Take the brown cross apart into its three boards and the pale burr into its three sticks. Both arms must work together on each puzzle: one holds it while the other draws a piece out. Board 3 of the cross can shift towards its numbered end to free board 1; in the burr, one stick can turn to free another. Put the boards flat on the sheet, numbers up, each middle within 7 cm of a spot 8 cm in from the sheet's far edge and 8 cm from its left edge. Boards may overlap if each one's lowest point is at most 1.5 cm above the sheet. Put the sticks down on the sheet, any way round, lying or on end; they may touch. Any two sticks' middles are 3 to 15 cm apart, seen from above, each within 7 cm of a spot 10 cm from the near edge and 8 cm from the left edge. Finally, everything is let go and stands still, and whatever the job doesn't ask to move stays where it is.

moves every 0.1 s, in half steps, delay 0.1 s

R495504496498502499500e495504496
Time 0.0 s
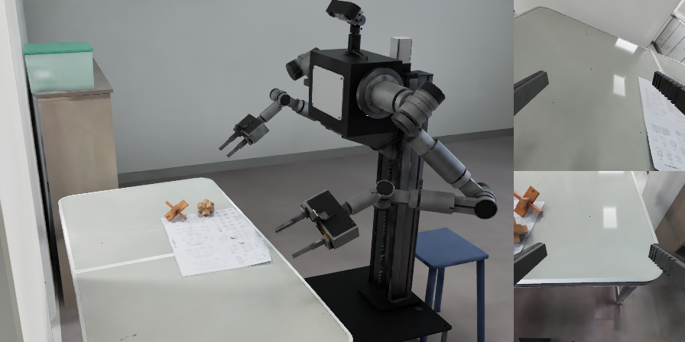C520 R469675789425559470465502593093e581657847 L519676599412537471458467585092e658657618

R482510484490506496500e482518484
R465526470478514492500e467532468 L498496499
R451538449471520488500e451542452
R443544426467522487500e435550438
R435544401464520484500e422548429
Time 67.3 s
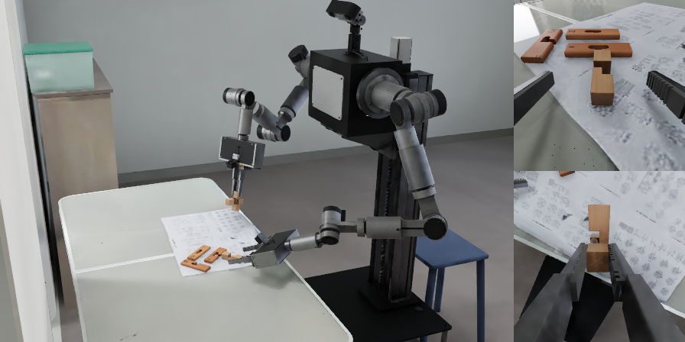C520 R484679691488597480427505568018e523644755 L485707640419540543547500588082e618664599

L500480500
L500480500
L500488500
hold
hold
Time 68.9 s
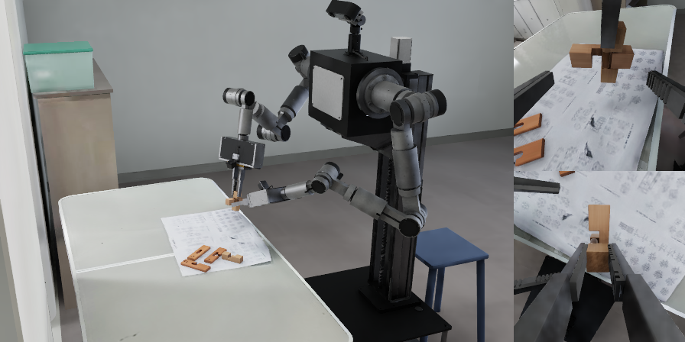C520 R484679691488597480427505568018e523644755 L489682684429542556568519571082e610673624

L500496503
hold
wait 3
L484510510497498500500e489502522
L455526533492494501500e467504556
L450524542490494499500e462502562
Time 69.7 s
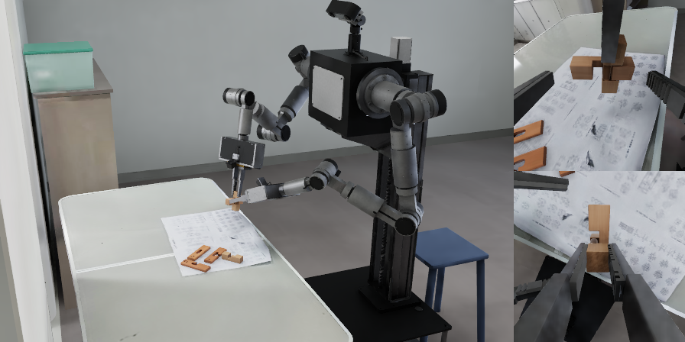C520 R484679691488597480427505568018e523644755 L486683687428543555567521571082e607674628

L473506522e478500531
L493498505
hold
hold
hold
L501502498504504501460
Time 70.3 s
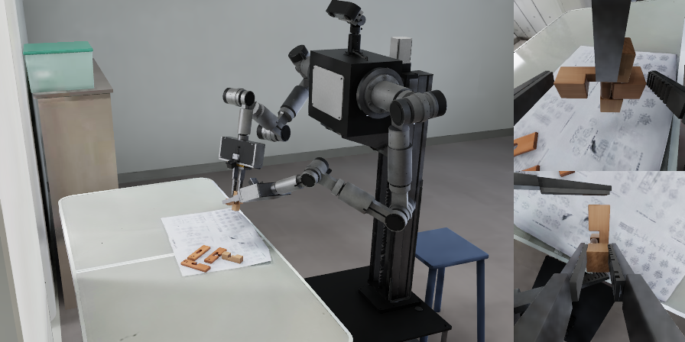C520 R484679691488597480427505568018e523644755 L481685691427545552566524572082e603674634

L500502497507506501460
L500502497503504500460
L500500500500502500460
L500500500500500500460
L500500500500500500460
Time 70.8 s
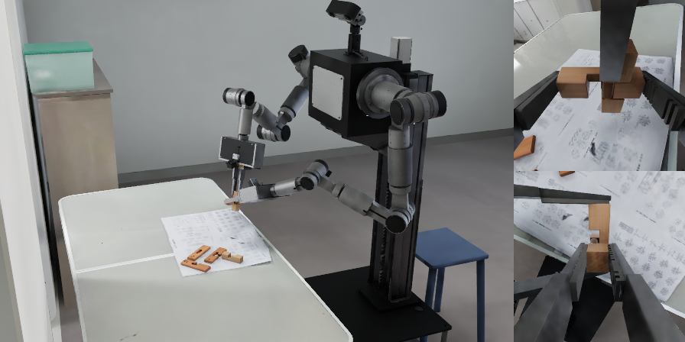C520 R484679691488597480427505568018e523644755 L481684691429543555568522571064e602674631

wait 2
L491500508
L483500517
L488500511
L488500511
L483502517
